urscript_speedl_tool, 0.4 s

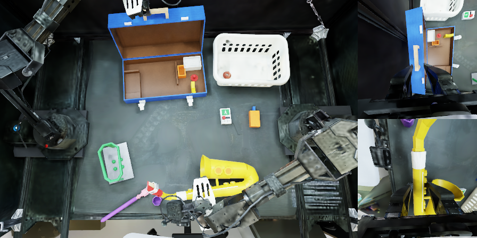R 58 784 -84, -9 98 17, -13 -18 98, 37. L -110 587 488, 33 93 15, 9 13 -99, 29. Camera 860, -2 98 22, 100 2 0

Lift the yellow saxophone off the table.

speedl(in_tool([-0.001, -0.001, 0.003, -0.01, 0.00, -0.01]), a=5) # right
rq_move(255) # right
speedl(in_tool([0.000, 0.000, 0.000, 0.00, 0.00, 0.00]), a=5) # left
rq_move(128) # left
